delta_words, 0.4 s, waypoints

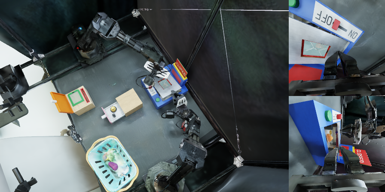R 171 1087 363, -46 32 83, -15 -95 28, 4. L 82 1118 481, 0 100 0, -86 0 51, 0. Camera 1193, 0 95 30, 100 0 0

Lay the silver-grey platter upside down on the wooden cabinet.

R left 2 tipaway 0 close 4 L left 6 up 45 away 16 tipaway 0
